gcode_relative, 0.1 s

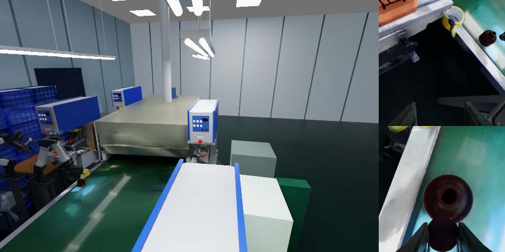R 167 -372 100, 54 20 -82, 34 -94 -1, 27. L 160 54 334, 43 -55 -72, -56 -78 26, 42. Camera -1129 -1723 1119, 93 19 -31, 20 -98 0

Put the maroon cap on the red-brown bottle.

T1 G91 G1 X6.3 Y0.8 Z-0.4 A0.0 B0.0 C-0.1 S0.0
